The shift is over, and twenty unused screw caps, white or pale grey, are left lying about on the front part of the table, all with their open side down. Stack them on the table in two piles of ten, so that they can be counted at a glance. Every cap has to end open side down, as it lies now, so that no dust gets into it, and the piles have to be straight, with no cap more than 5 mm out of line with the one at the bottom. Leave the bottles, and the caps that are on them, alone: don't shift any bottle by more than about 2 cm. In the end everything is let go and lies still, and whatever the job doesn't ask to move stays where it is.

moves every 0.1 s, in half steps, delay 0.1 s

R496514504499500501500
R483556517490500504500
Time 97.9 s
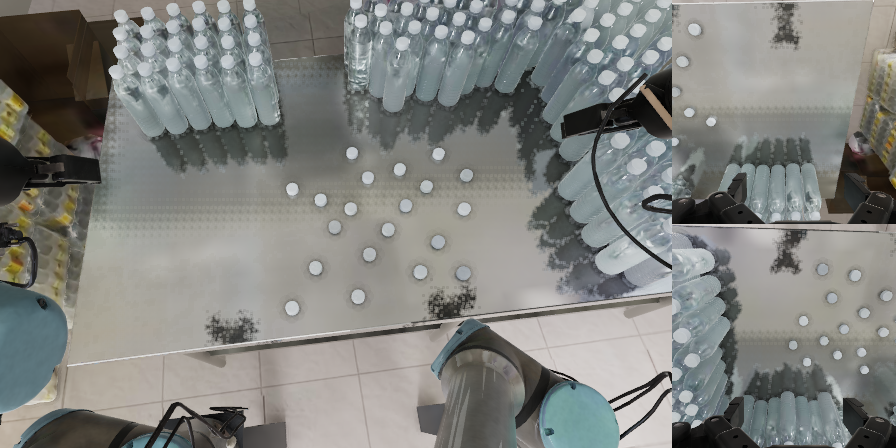C565 R586618342494589545401500486088 L406616322495589546401500490087

R461618532482500507500
R430692541469500512500
R390764535459500510500
R401724524466500509500
R370764499460500503500
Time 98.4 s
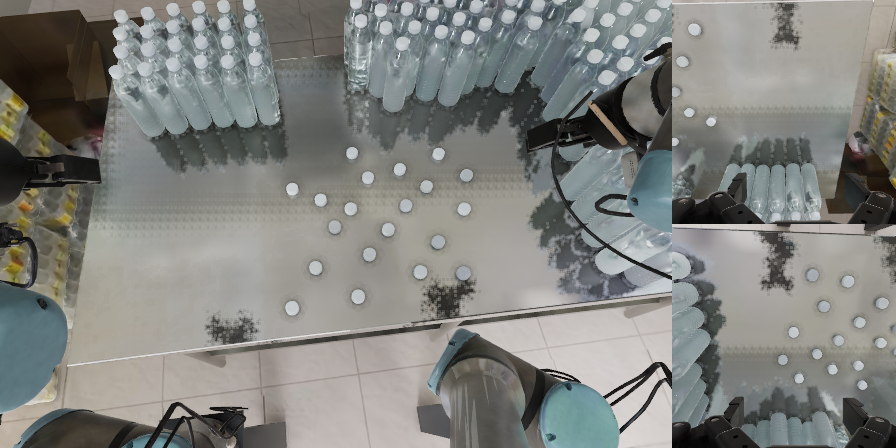C565 R579638347490593535401494486088 L406616322495589546401500490087

R398696490470500502500
R372736459465502496500
R402678460473502496500
R380716425469500492500
R371734389467500485500
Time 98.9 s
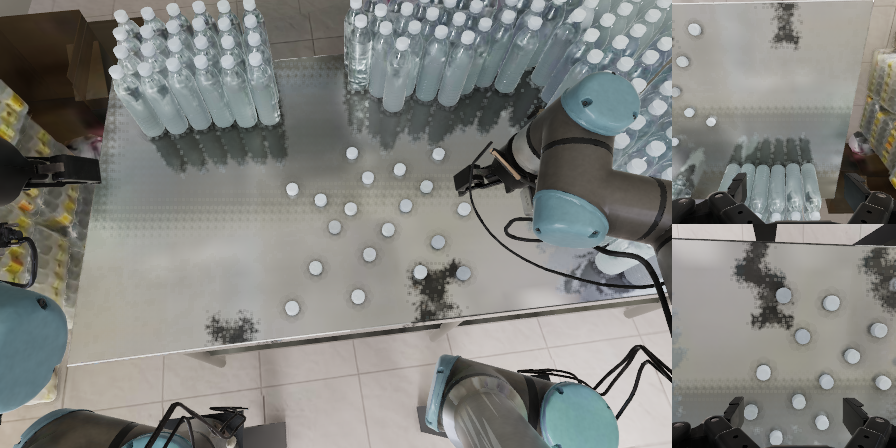C565 R562672345489598518401491488088 L406616322495589546401500490087

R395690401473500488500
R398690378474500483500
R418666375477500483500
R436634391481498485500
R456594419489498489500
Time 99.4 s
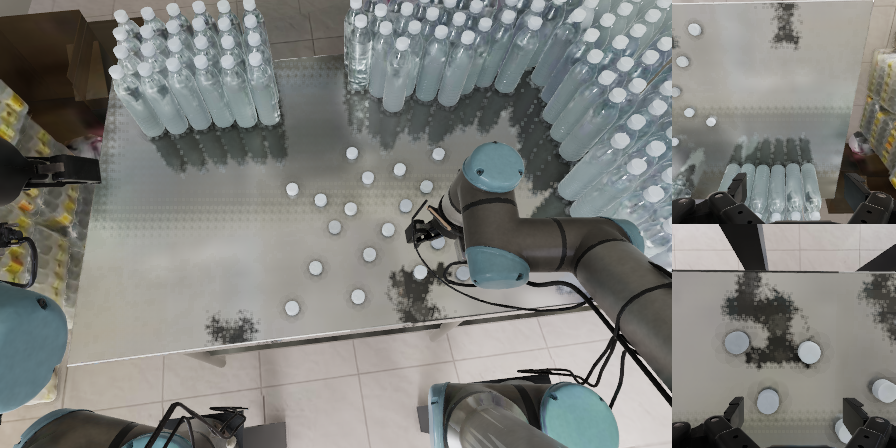C565 R546701329496600504401496489088 L406616322495589546401500490087

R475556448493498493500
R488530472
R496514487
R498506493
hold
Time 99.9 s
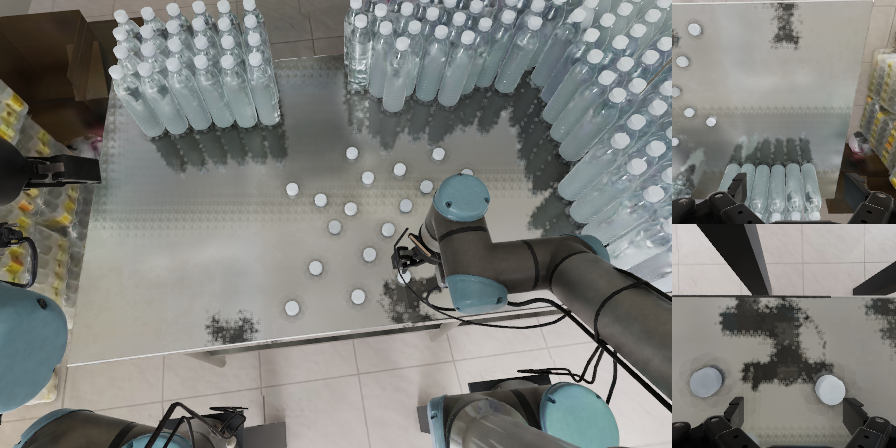C565 R542710321500600500401500488088 L406616322495589546401500490087

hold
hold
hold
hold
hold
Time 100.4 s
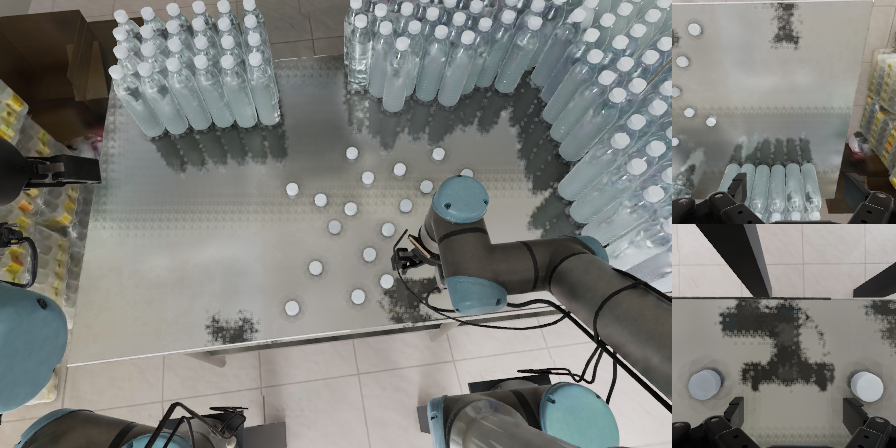C565 R542711320500600500401500488088 L406616322495589546401500490087

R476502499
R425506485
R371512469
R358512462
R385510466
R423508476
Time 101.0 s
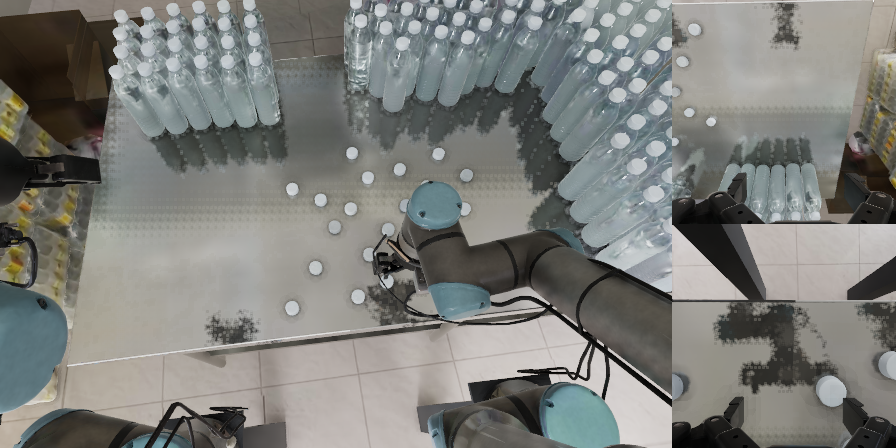C565 R530712318500600500401500488088 L406616322495589546401500490087

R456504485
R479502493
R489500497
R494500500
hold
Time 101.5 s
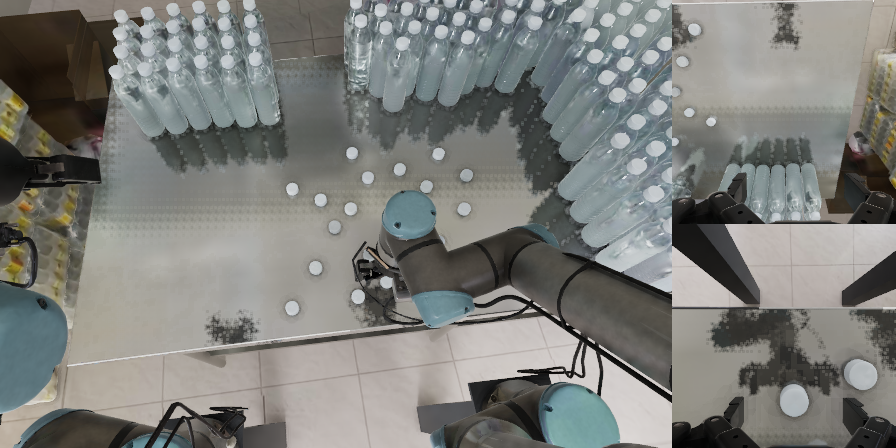C565 R523712315500600500401500488088 L406616322495589546401500490087

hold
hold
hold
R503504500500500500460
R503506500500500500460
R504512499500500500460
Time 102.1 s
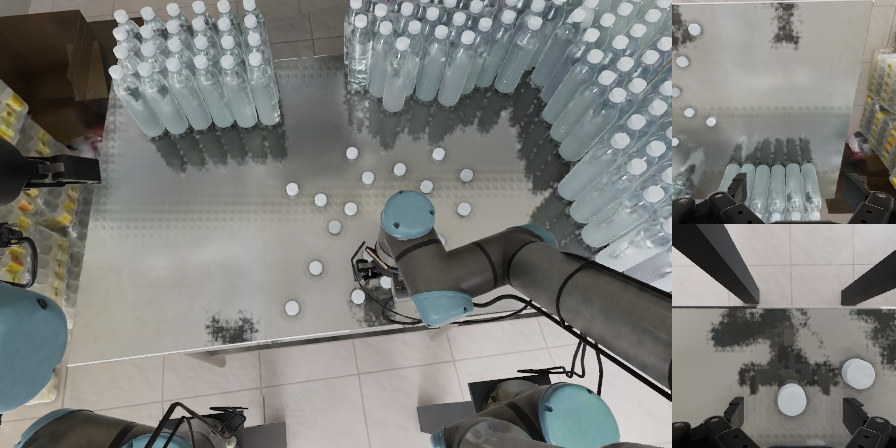C565 R522712316500600500401500488088 L406616322495589546401500490087

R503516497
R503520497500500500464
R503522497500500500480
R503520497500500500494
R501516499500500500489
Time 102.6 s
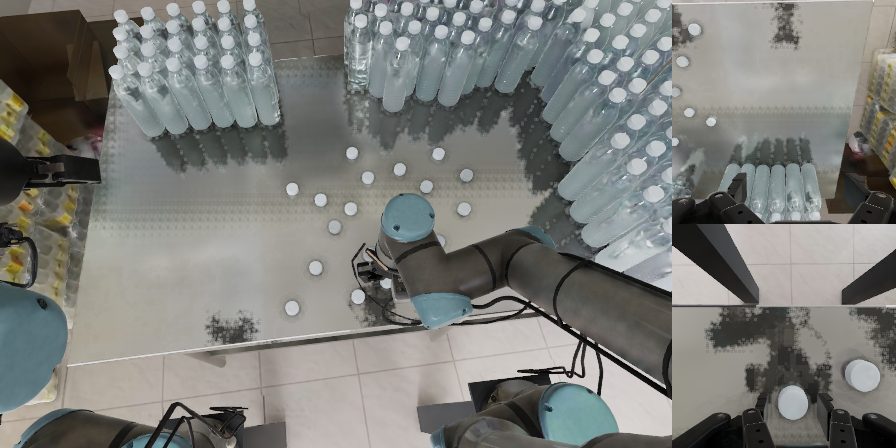C565 R523715315500600500401500488046 L406616322495589546401500490087

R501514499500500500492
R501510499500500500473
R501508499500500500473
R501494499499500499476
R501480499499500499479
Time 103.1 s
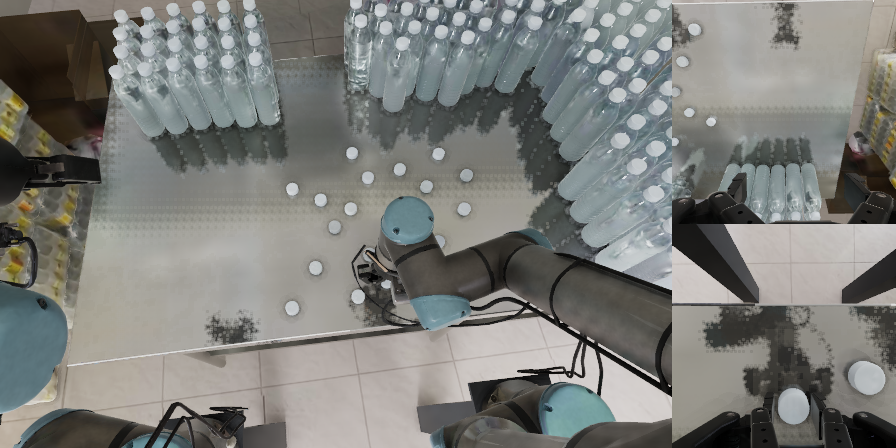C565 R523716315500600500401500488032 L406616322495589546401500490087

R501468499499500499488
R503466500500500500488
R501474499500500500488
R501484499
R501492499
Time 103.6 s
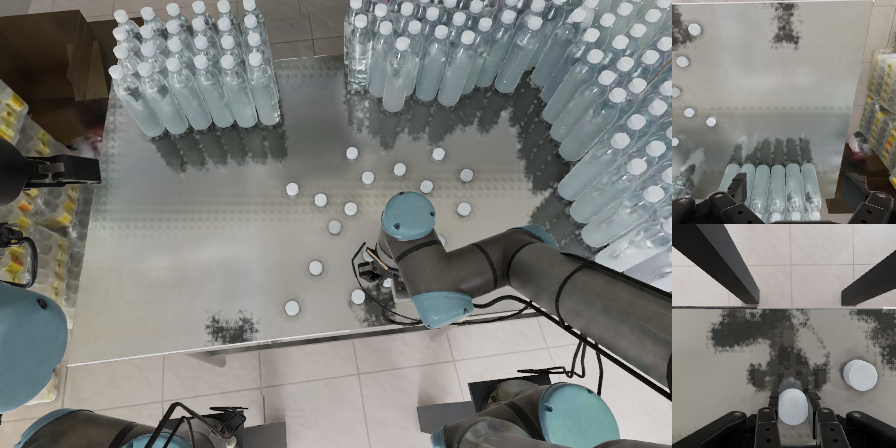C565 R523713315500600500401500488028 L406616322495589546401500490087

R503496500
hold
hold
hold
hold
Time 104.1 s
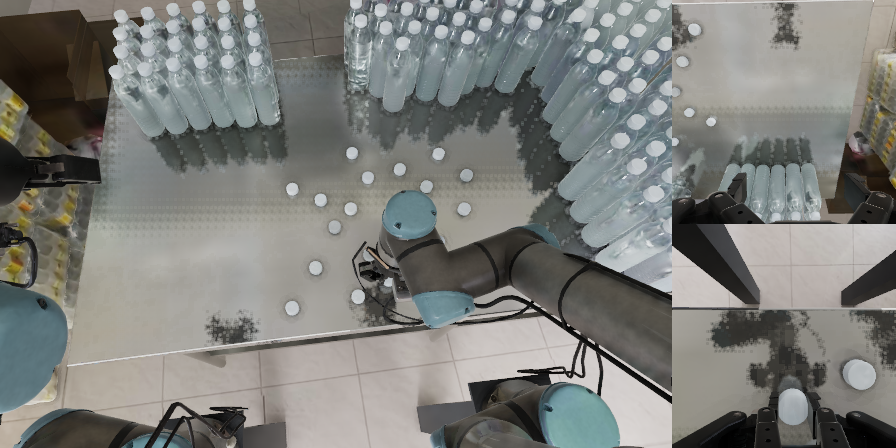C565 R523712315500600500401500488028 L406616322495589546401500490087

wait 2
R513498515
R552492556
R607486602
R662480638
R691476644
R680478622
R634484583
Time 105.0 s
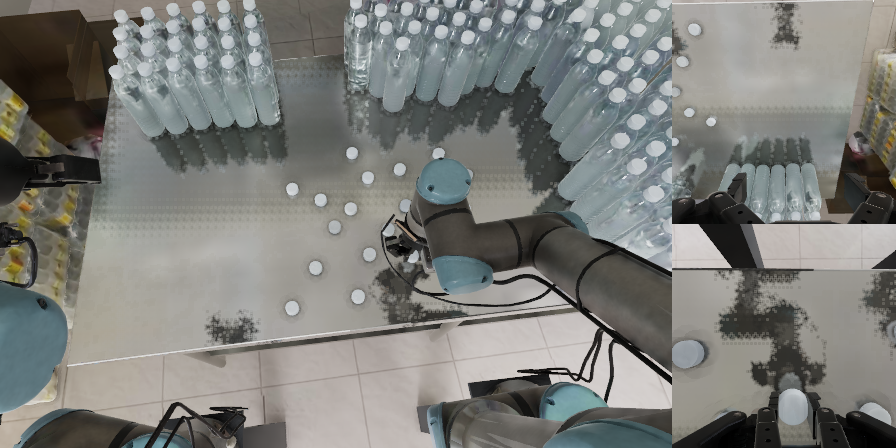C565 R539710330500600500401500488028 L406616322495589546401500490087

R586490550
R546496525
R523498511
R510500504
R506500503
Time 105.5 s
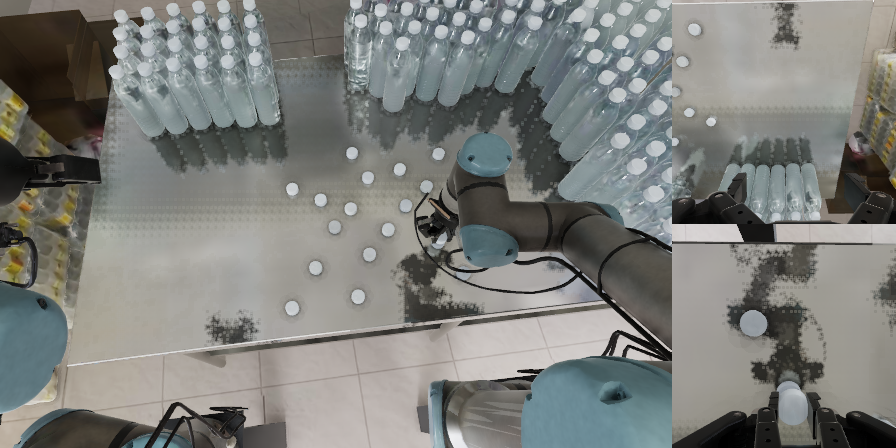C565 R552708338500600500401500488028 L406616322495589546401500490087

hold
hold
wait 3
R497508500
R497516500
R496522501
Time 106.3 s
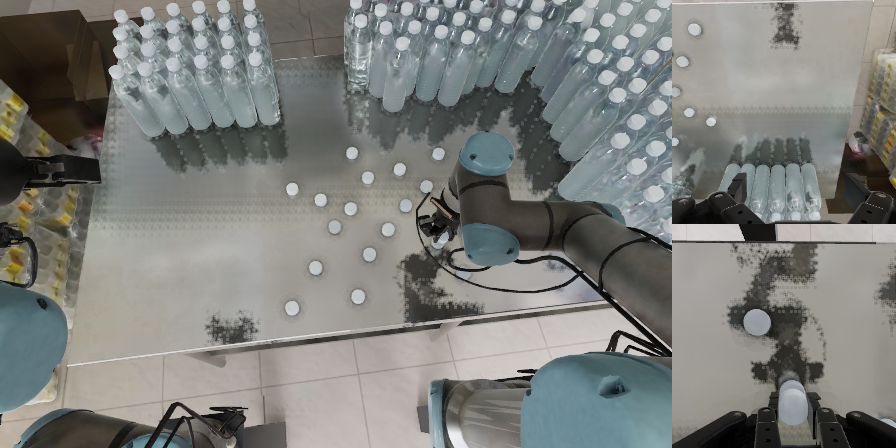C565 R553708338500600500401500488028 L406616322495589546401500490087

R497526500
R497526500
R499520499
R499516499
R499514499
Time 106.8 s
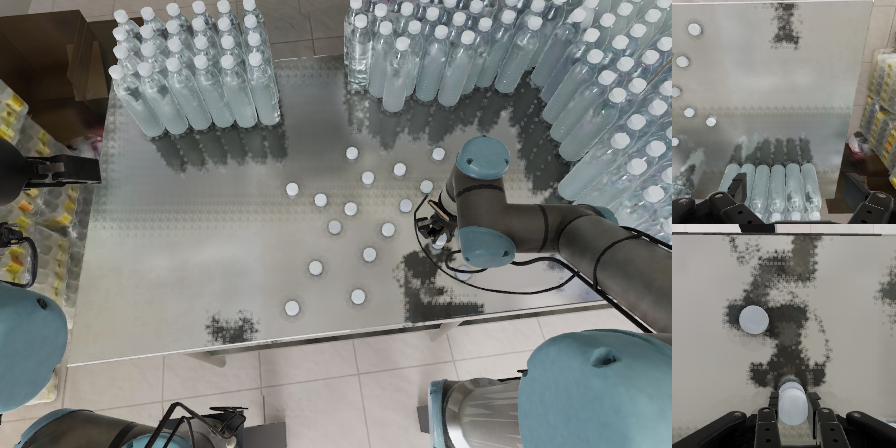C565 R553712339500600500401500488028 L406616322495589546401500490087

R500510500500500500515
R500508500500500500515
R500492500500500500515
R499478499500500500515
R500466497500500500512
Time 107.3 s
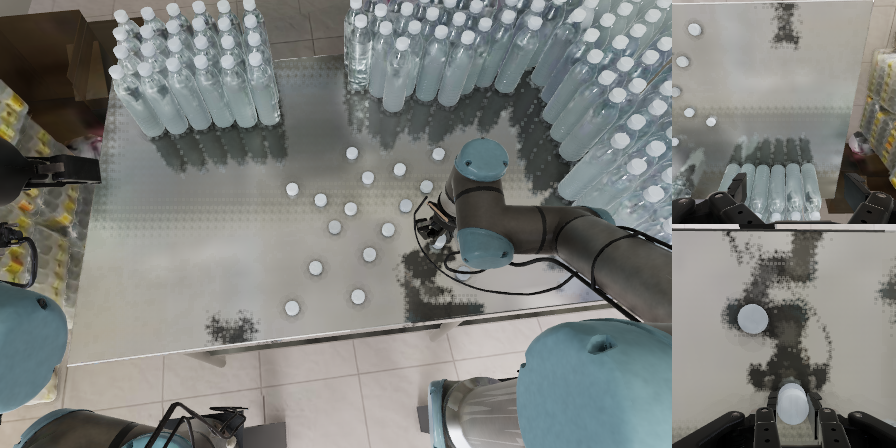C565 R553713339500600500401500488037 L406616322495589546401500490087

R500456500
R500464500
R500474500
R500486500
R500492500
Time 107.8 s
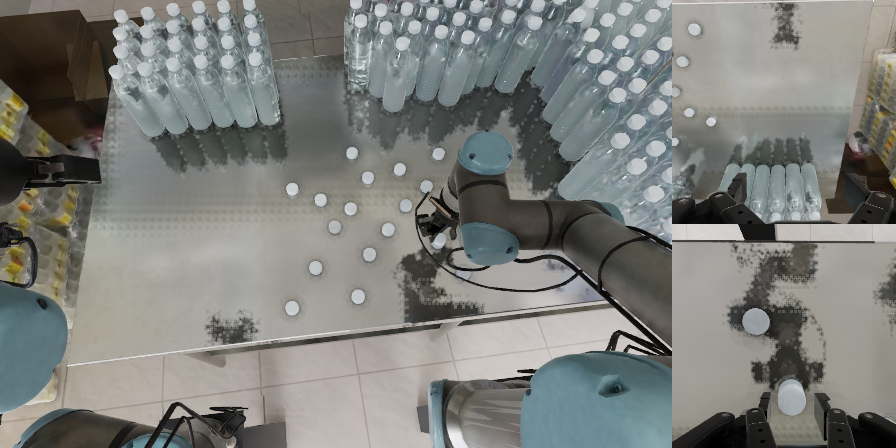C565 R553708339500600500401500488043 L406616322495589546401500490087

hold
hold
hold
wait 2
R519506477
R554516424
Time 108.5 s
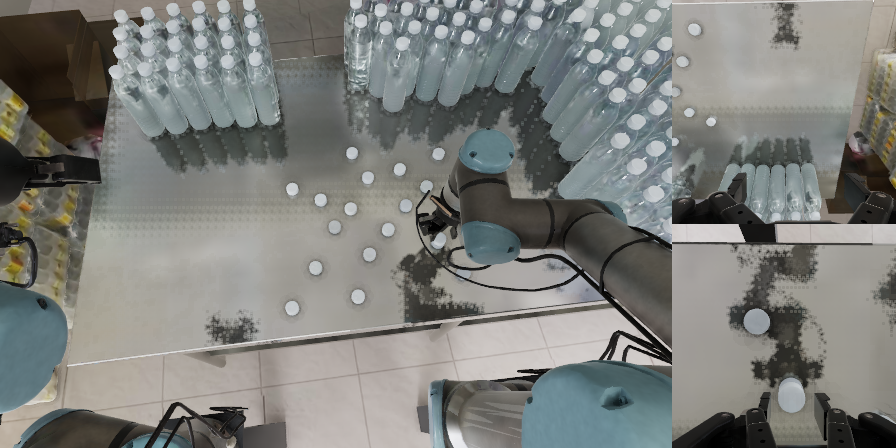C565 R553707339500600500401500488043 L406616322495589546401500490087

R585530373
R586536360
R565530387
R540522424
R519514457
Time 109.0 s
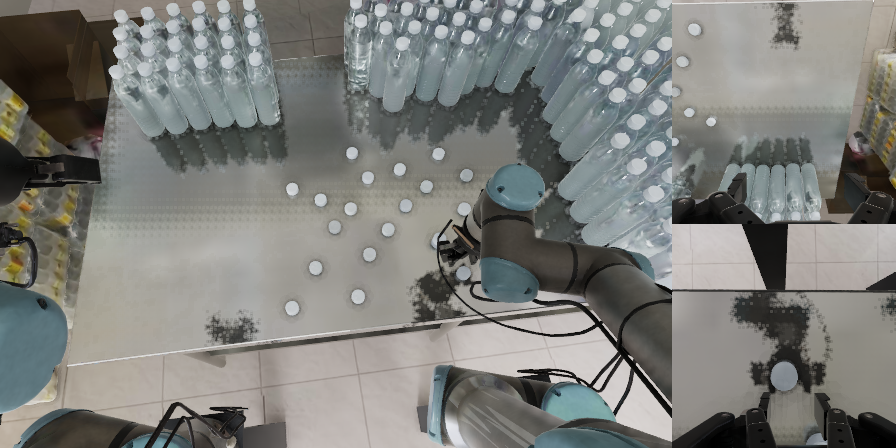C565 R563710324500600500401500488043 L406616322495589546401500490087

R510508479
R504504490
R501502496
hold
hold
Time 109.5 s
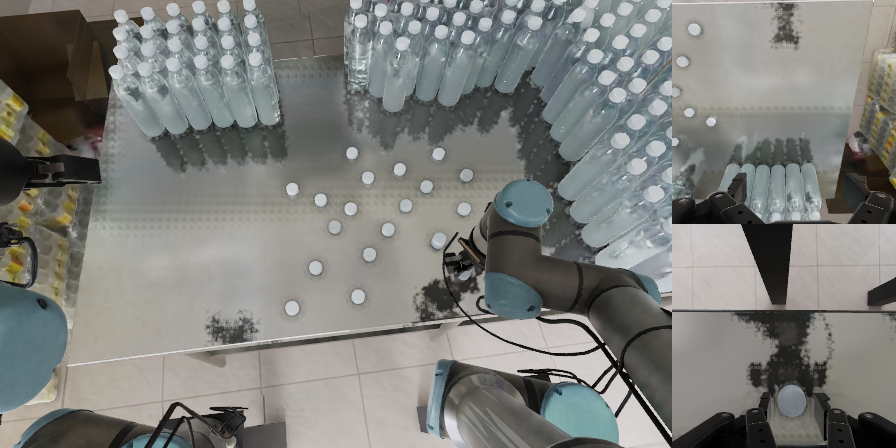C565 R565712319500600500401500488043 L406616322495589546401500490087

hold
hold
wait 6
R501508499
R501514499
R501522499
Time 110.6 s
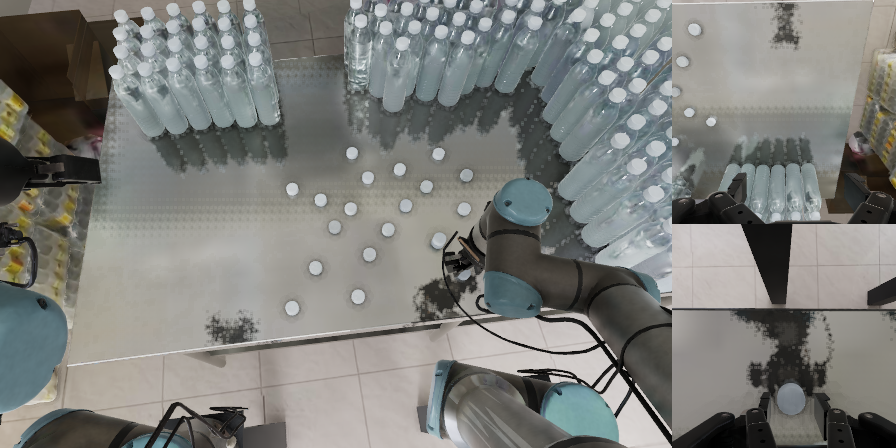C565 R565712320500600500401500488043 L406616322495589546401500490087

R501520499
R501522499
R501520499
R501518499
R501516499500500500494
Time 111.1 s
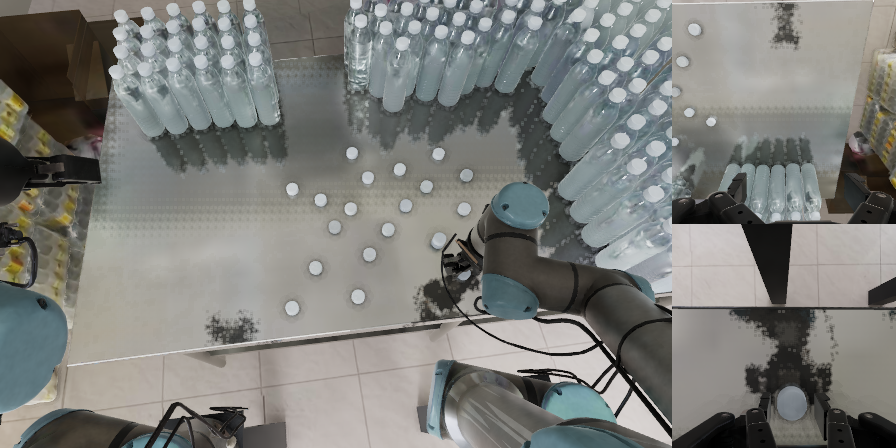C565 R565715320500600500401500488043 L406616322495589546401500490087

R501514499500500500494
R501510499500500500473
R501508499500500500473
R500492500500500500476
R500480500500500500479
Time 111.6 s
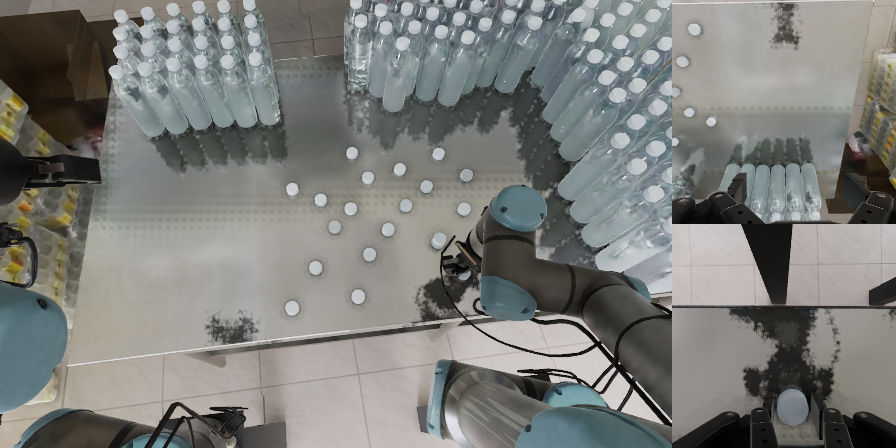C565 R565716320500600500401500488032 L406616322495589546401500490087

R500466500500500500488
R500466500500500500488
R500474500500500500488
R500484500
R500492500
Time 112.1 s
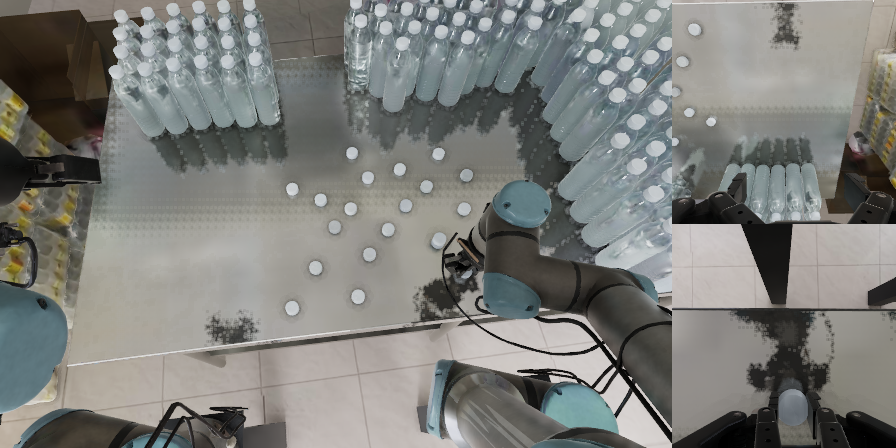C565 R565713320500600500401500488028 L406616322495589546401500490087

R500496500
hold
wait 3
R490488524
R460466576
R424446624
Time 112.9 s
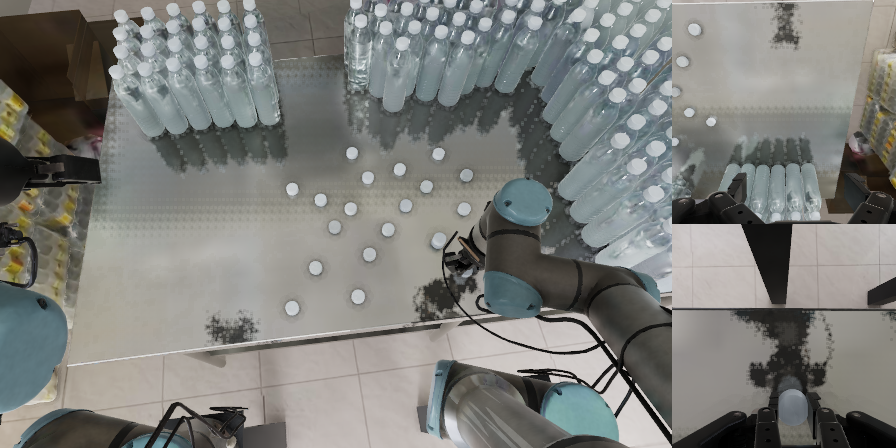C565 R564711321500600500401500488028 L406616322495589546401500490087

R410444636
R424456610
R446472573
R468486539
R483494520
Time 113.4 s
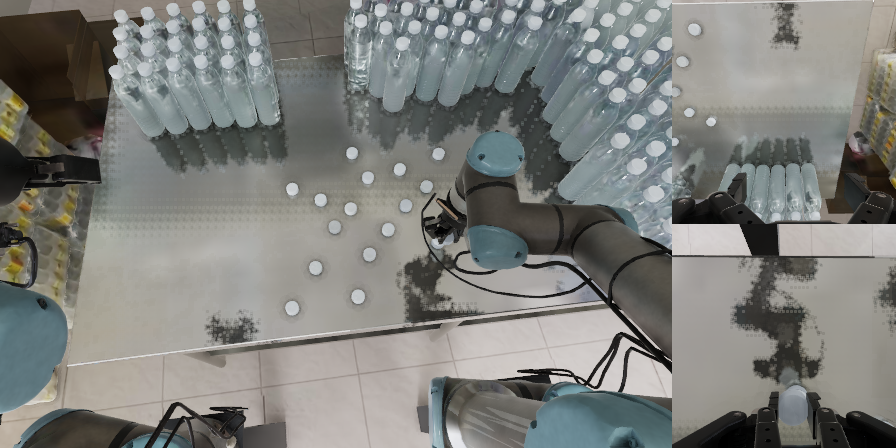C565 R554704337500600500401500488028 L406616322495589546401500490087

R492498509
R497500503
hold
R503502497
R503502497
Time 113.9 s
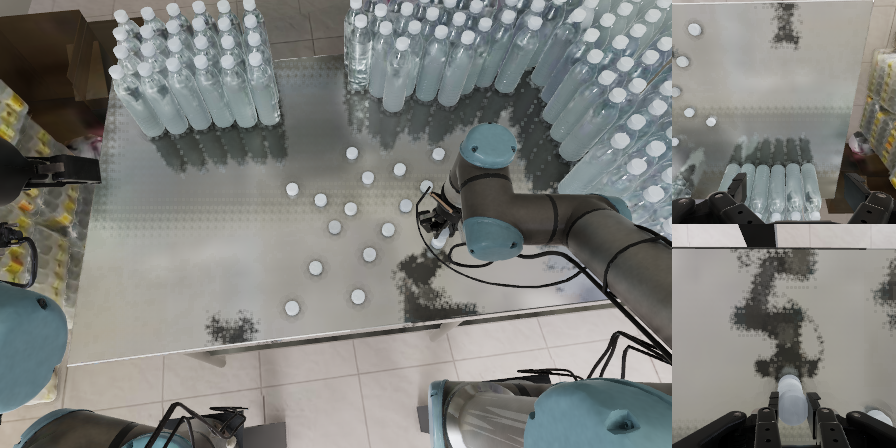C565 R553704339500600500401500488028 L406616322495589546401500490087

R503502497
R503502497
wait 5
R497510500
R497522500
R499528499
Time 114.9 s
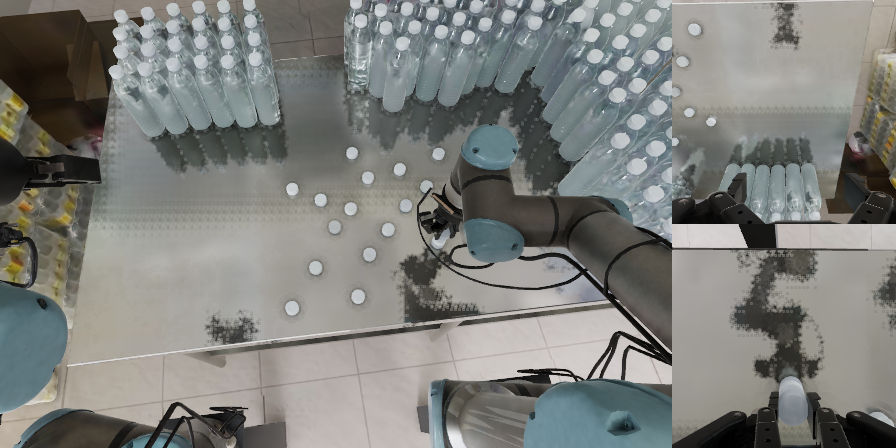C565 R553704338500600500401500488028 L406616322495589546401500490087

R499530499
R499530499
R499524499
R499520499
R499514499500500500515
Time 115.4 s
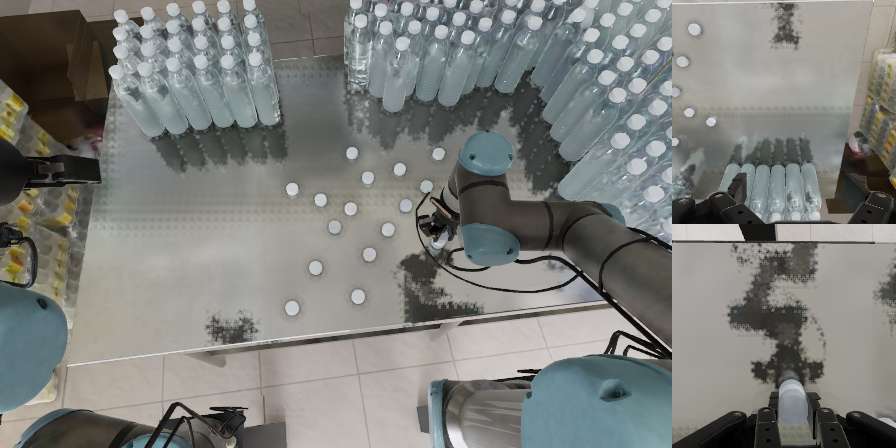C565 R553708338500600500401500488028 L406616322495589546401500490087

R499510499500500500515
R499494499500500500515
R499480499500500500515
R499468499500500500512
R499458501
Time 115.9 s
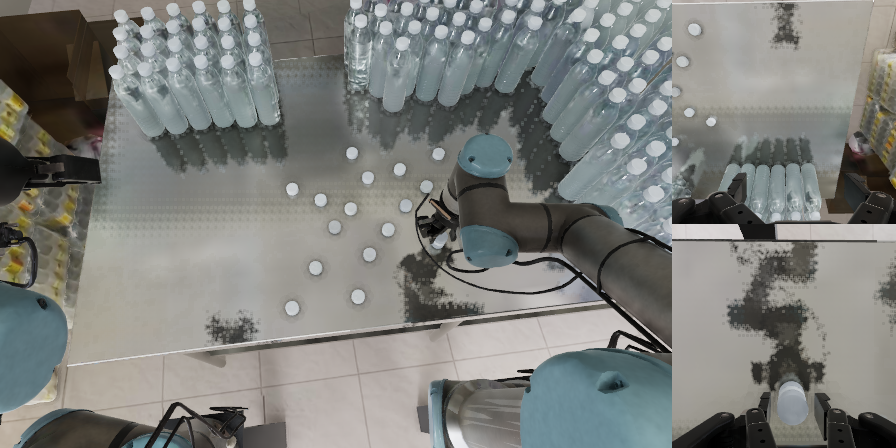C565 R553709338500600500401500488043 L406616322495589546401500490087

R499454501
R499452501
R499462501
R500474500
R500484500
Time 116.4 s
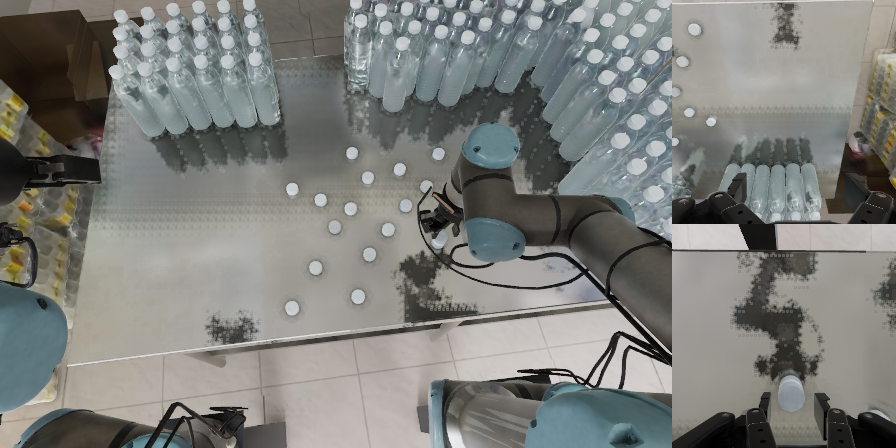C565 R553702338500600500401500488042 L406616322495589546401500490087

R500492500
R500496500
hold
hold
hold
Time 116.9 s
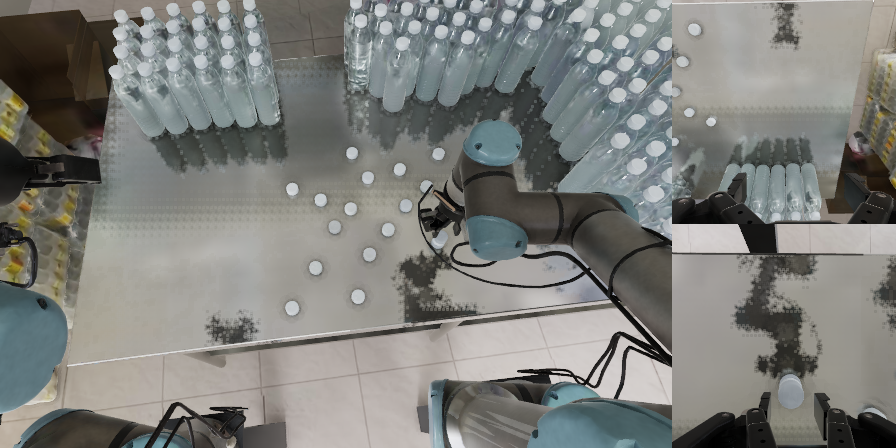C565 R553701338500600500401500488042 L406616322495589546401500490087

hold
R517510528
R563538590
R615572643
R632584654
R608572622
R575552578
R543530542
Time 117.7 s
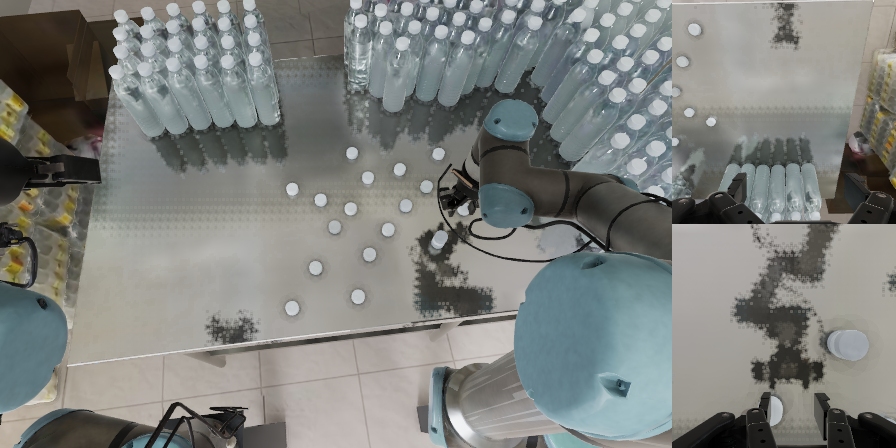C565 R566709355500600500401500488042 L406616322495589546401500490087

R522516521
R510508510
R504504504
hold
hold
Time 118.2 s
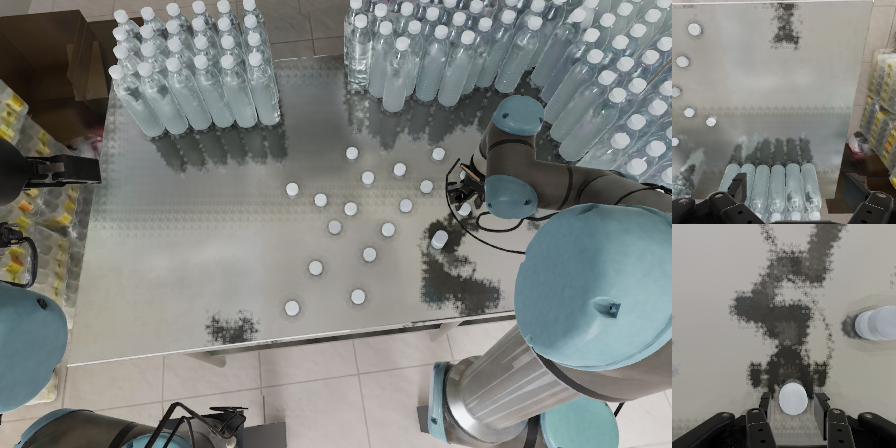C565 R571712360500600500401500488042 L406616322495589546401500490087

R496498496
R496498496
R496498496
R496498496
hold
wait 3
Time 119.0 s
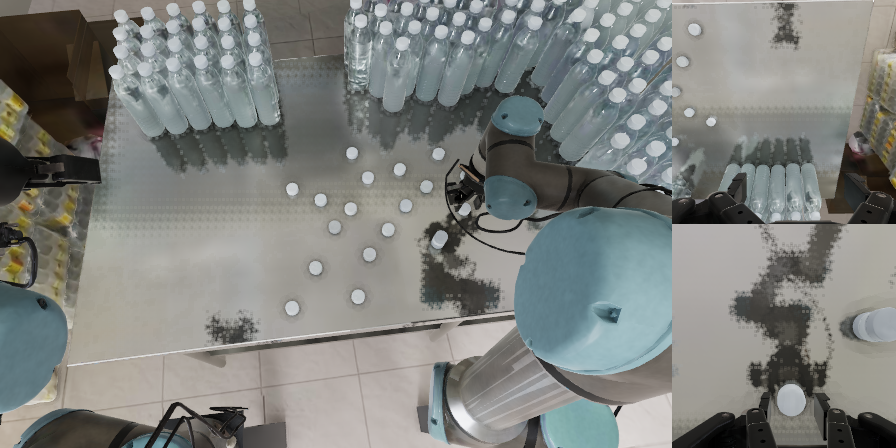C565 R570712359500600500401500488042 L406616322495589546401500490087

hold
R501508501
R501516501
R501522501
R501524501
R501524501
R501520501
R500518500500500500494
